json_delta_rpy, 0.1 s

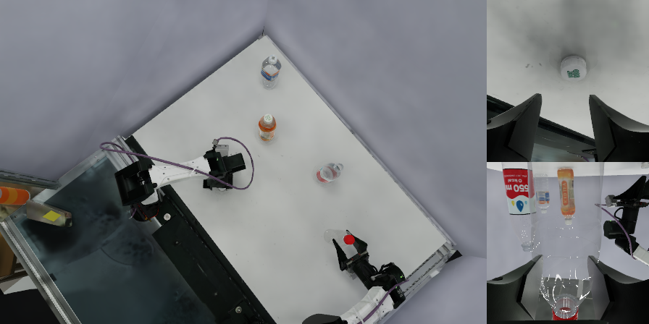R 441 -238 149, 13 87 -47, -99 16 2, 51. L 228 181 52, -3 0 -100, 76 -65 -2, 55. Camera 223 27 1247, 11 14 -98, 77 -63 0

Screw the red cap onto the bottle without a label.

{"right": {"position": {"x": -0.7, "y": 0.3, "z": -4.0}, "rotation": {"roll": 0.1, "pitch": 0.1, "yaw": -0.1}, "grip": 0.11}, "left": {"position": {"x": 0.7, "y": -1.1, "z": -7.0}, "rotation": {"roll": 0.1, "pitch": 0.1, "yaw": -0.2}}}
